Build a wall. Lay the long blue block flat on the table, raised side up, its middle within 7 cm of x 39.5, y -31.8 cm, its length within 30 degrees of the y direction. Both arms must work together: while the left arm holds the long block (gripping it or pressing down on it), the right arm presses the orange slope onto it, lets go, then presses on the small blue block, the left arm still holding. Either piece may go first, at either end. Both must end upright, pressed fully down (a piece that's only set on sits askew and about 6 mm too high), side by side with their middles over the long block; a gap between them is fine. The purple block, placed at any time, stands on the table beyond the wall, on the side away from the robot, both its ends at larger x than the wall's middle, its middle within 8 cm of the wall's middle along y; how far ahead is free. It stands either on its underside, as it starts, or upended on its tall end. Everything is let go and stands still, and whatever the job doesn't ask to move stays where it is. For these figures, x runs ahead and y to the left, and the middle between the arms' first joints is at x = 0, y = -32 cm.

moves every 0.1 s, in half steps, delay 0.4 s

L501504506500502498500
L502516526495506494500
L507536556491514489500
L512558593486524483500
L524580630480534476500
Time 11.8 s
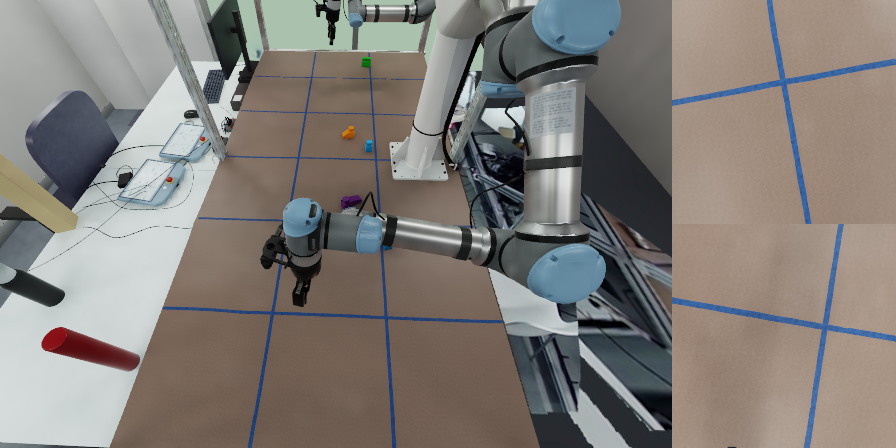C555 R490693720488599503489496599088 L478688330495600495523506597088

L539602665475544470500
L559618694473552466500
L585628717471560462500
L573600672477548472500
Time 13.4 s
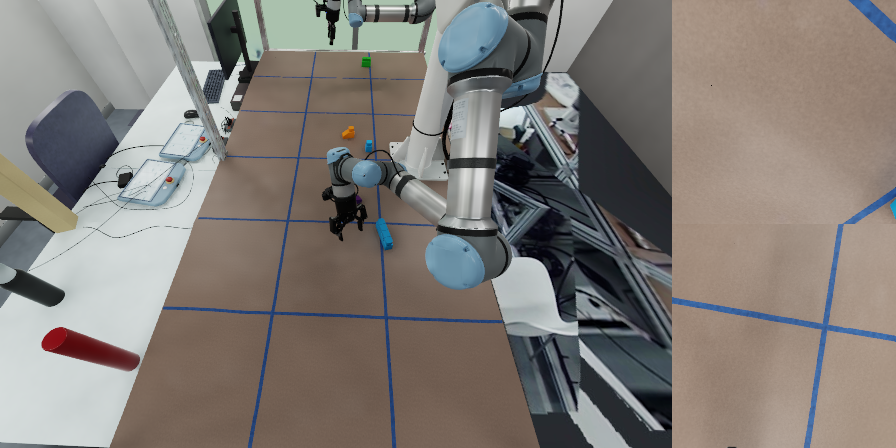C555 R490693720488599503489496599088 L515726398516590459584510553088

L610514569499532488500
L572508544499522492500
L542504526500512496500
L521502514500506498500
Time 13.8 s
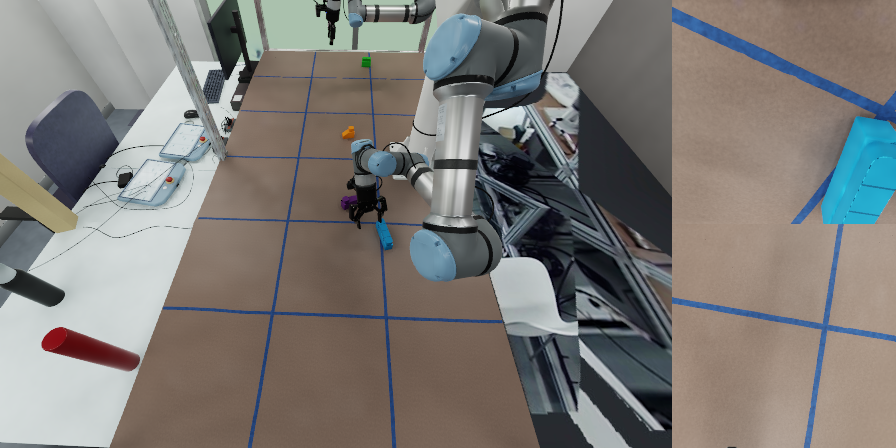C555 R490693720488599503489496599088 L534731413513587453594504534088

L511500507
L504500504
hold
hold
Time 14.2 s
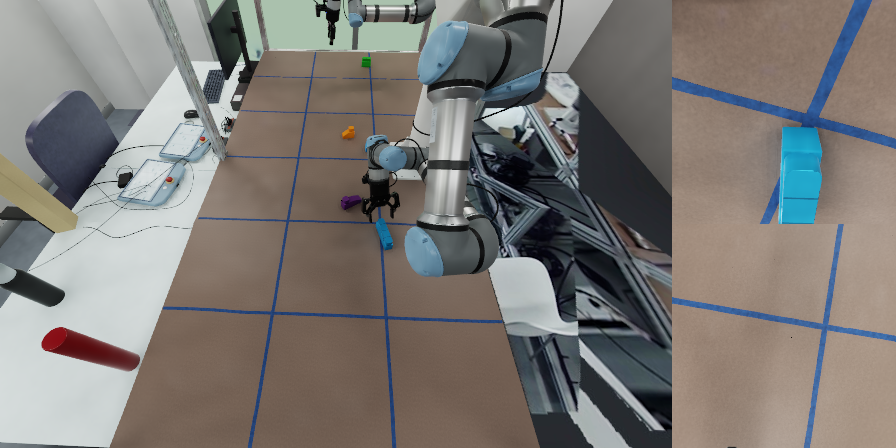C555 R490693720488599503489496599088 L544733419512587451597500523088

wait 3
L498512502500500500474
L498522504500500500474
L497530506500502500474
L497536508
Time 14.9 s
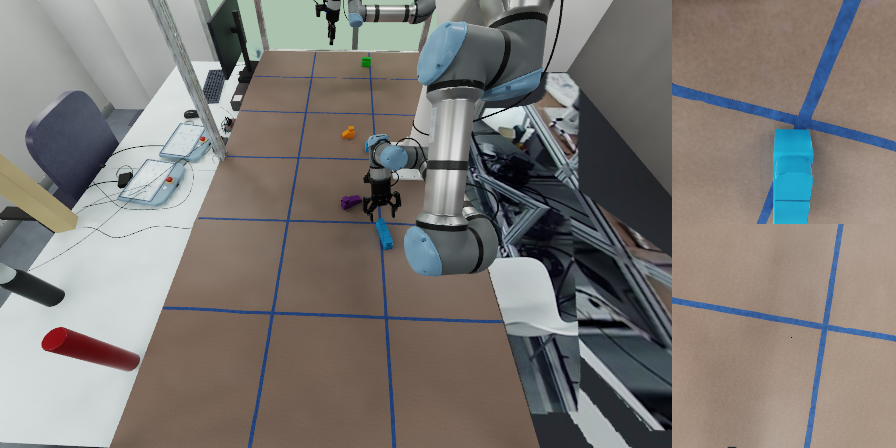C555 R490693720488599503489496599088 L545733420511586451597500522088

L497536508500502500486
L497534508
L497528506
L499526506
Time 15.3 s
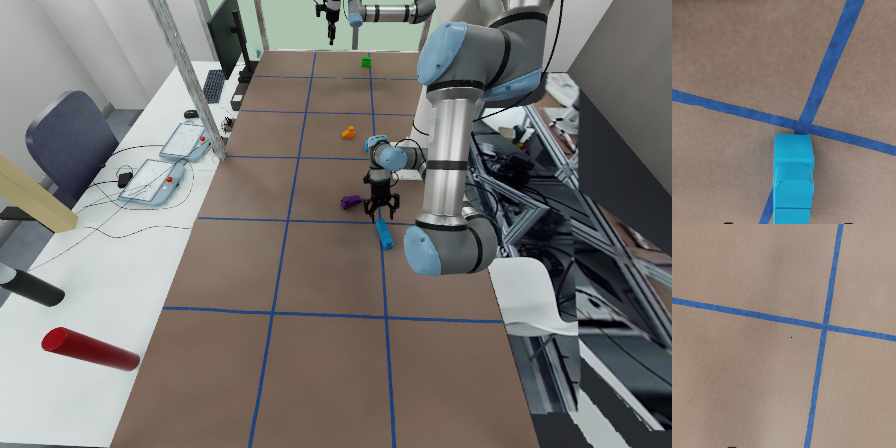C555 R490693720488599503489496599088 L545734420511587451597500522068

L498524504
L498524504
L498522504
L498520504
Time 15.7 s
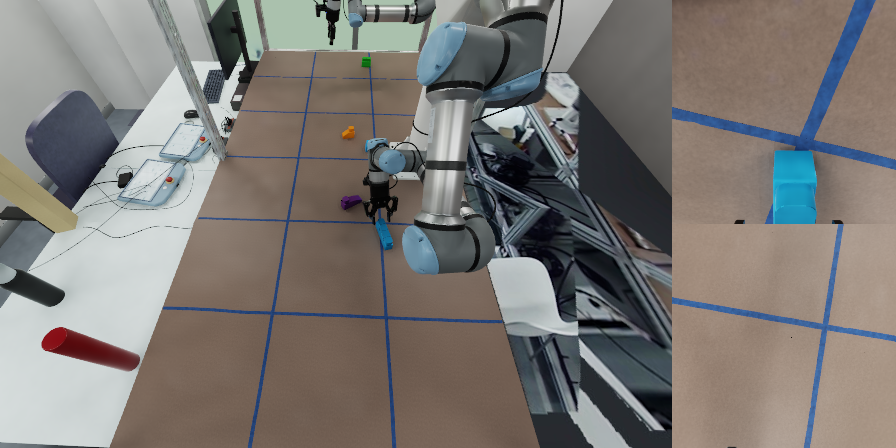C555 R490693720488599503489496599088 L544738421511587451598500522061

L498518502
L498516502
L498516502
L498514502
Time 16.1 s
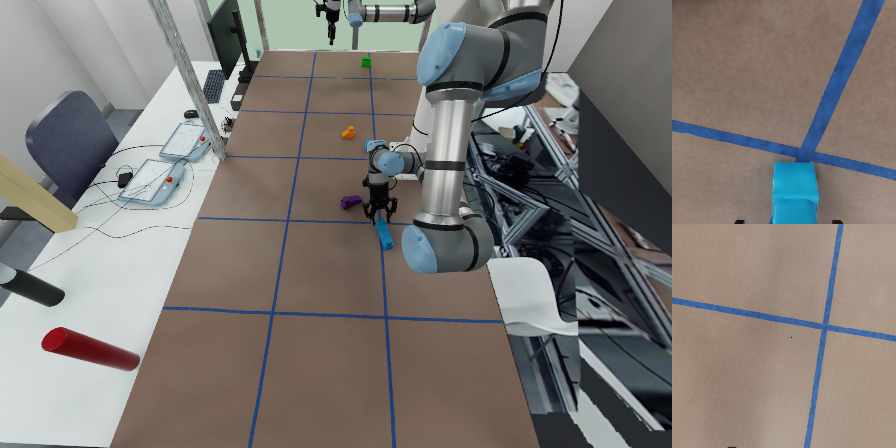C555 R490693720488599503489496599088 L544741422511587451598500522061

L498514502
L498512502
L498510502
L498510502
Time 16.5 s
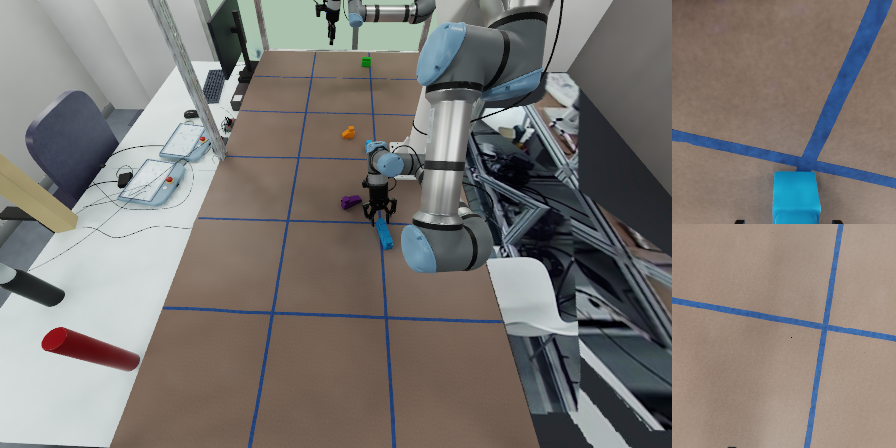C555 R490693720488599503489496599088 L544743423511587451598500522061

L500510500
L500510500500502500500
L500510500
L498510500
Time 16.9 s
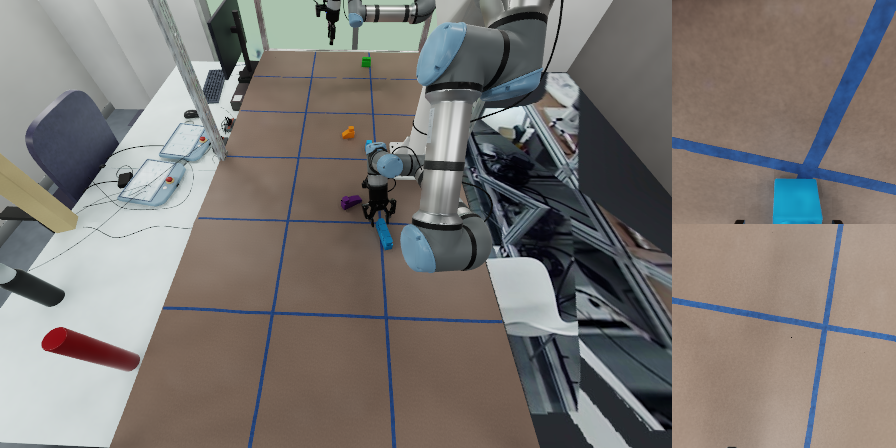C555 R490693720488599503489496599088 L544744423511587451598500522061

L498510502
L498510502
L498510502
L500508500
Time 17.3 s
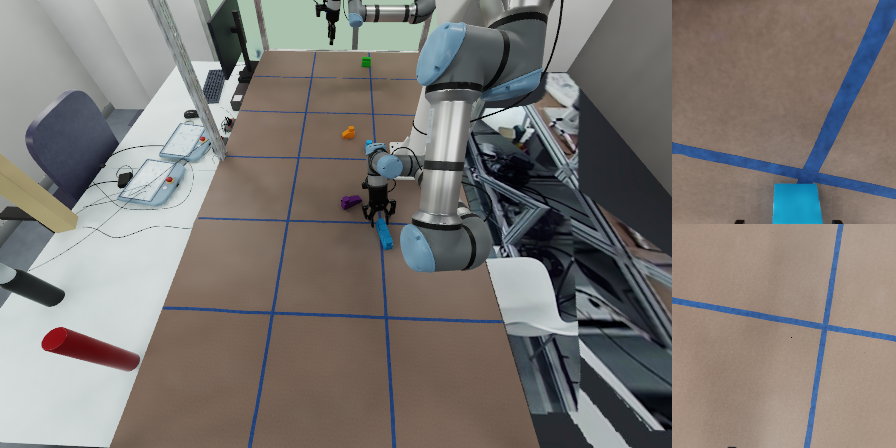C555 R490693720488599503489496599088 L544745423511587451598500521061

L500506500
L500504500
hold
hold
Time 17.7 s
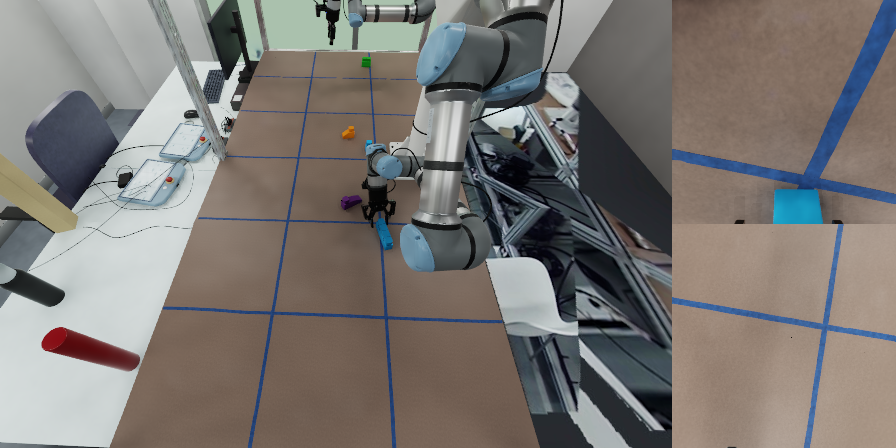C555 R490693720488599503489496599088 L544746423511587451598500521061

hold
L500502498500500500460
L500500498500500500460
L500500500500500500460
hold
L500500498500500500460
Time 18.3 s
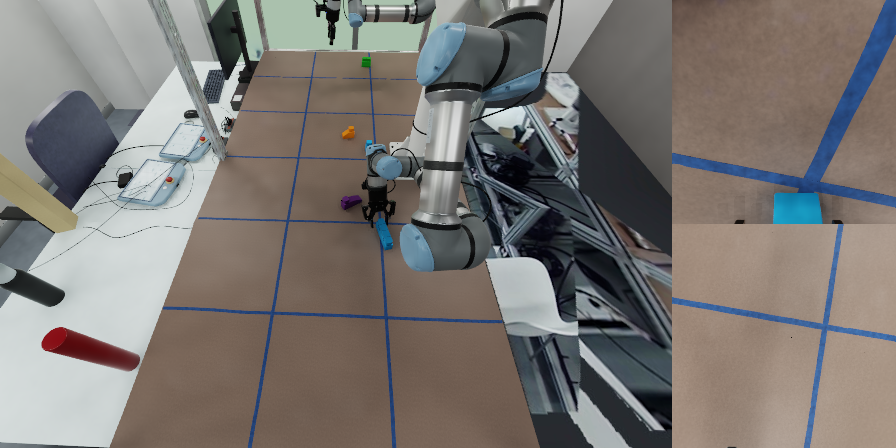C555 R490693720488599503489496599088 L544747423511587451598500521061

L500500498500500500466
L500500498500500500468
L500500498500500500468
L500500498500500500468
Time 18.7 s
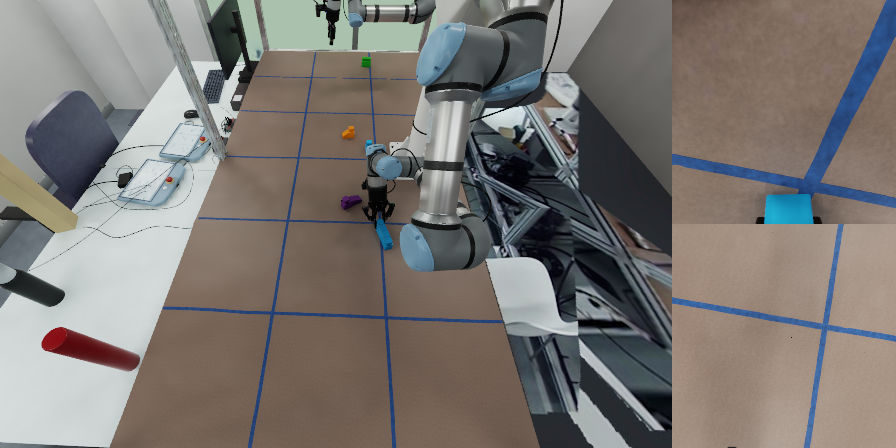C555 R490693720488599503489496599088 L544747424511587451598500521033

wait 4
L500464498
L500430498
L493414513500516500490
L486412525500532500490
L479418538500548500490
L476424548500558500490
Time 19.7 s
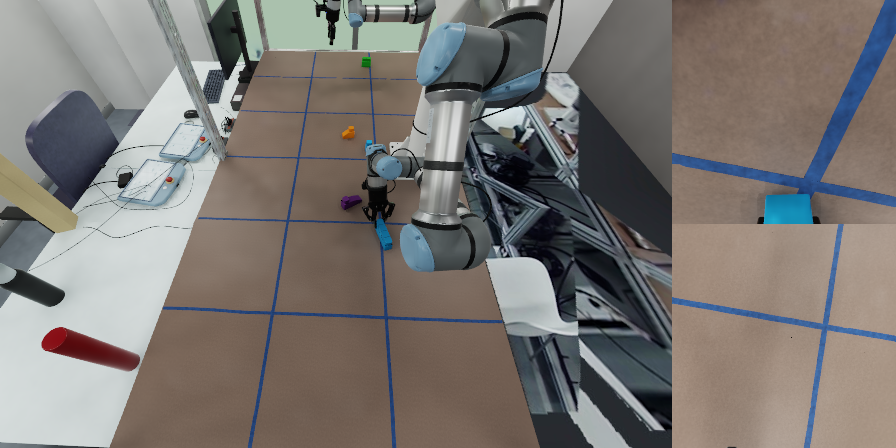C555 R490693720488599503489496599088 L544746423511587451598500521032

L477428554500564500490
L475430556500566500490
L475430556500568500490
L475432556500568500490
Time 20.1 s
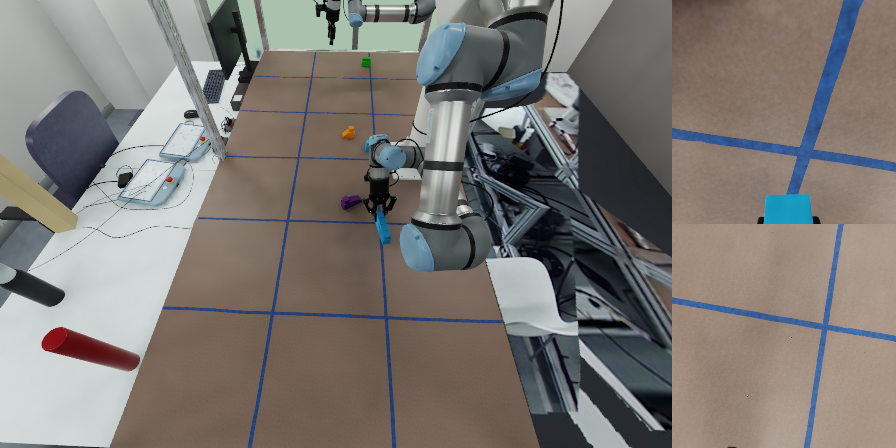C555 R490693720488599503489496599088 L542736426505587450600500510032

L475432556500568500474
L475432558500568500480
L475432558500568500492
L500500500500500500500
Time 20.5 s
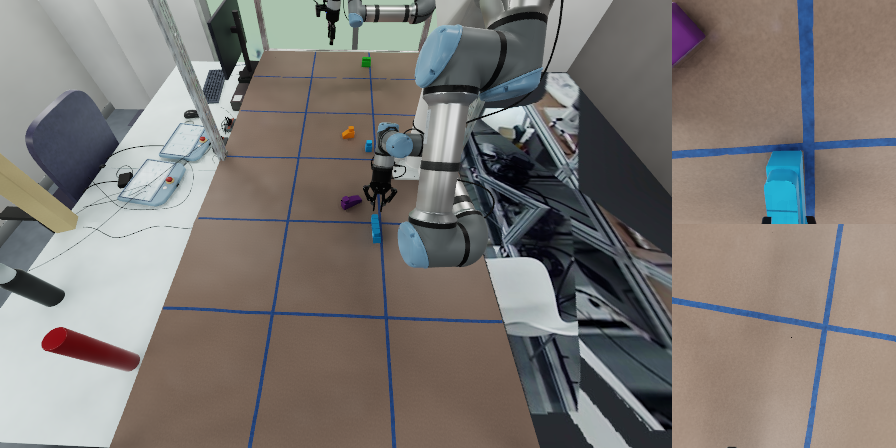C555 R490693720488599503489496599088 L540728432492587451598500483023

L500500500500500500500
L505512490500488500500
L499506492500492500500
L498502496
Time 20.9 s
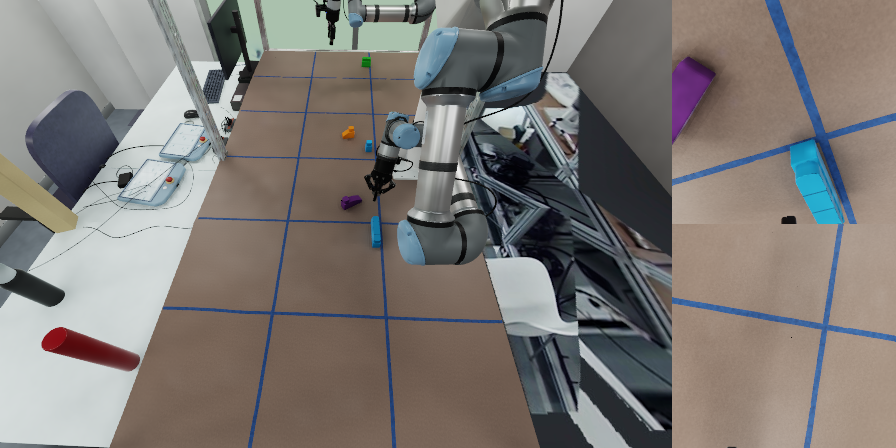C555 R490693720488599503489496599088 L537720438479587455590499456000

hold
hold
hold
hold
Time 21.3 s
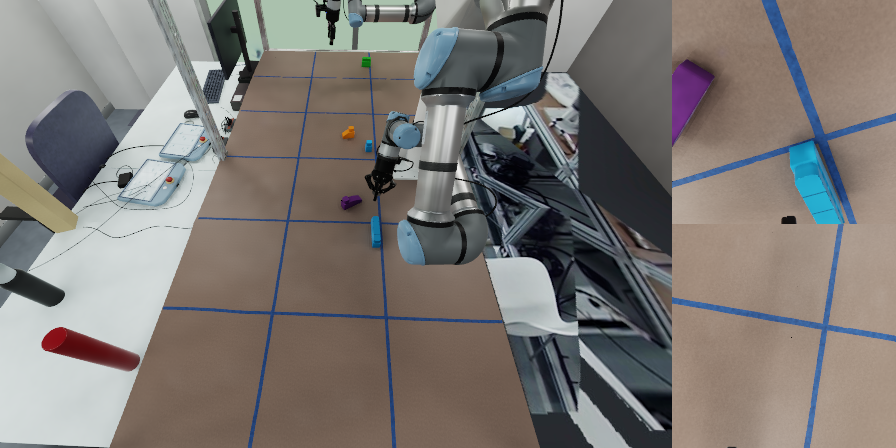C555 R490693720488599503489496599088 L537721438480587454591499458000

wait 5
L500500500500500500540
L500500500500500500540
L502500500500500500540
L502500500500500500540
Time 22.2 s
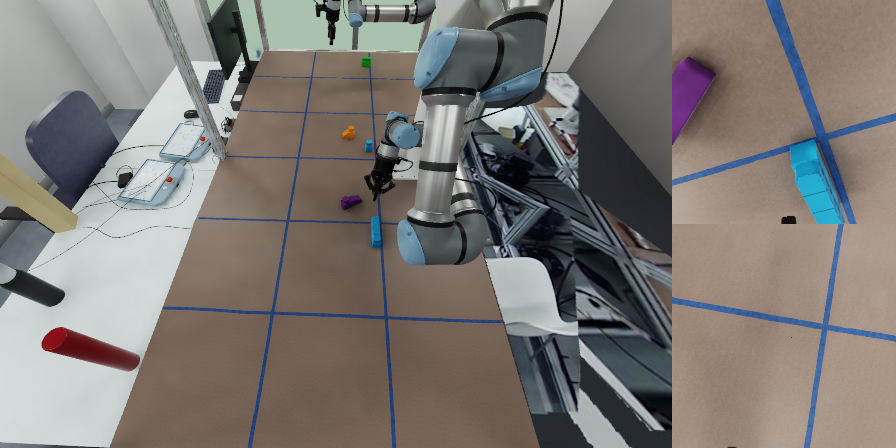C555 R490693720488599503489496599088 L537721438480587454591499459000

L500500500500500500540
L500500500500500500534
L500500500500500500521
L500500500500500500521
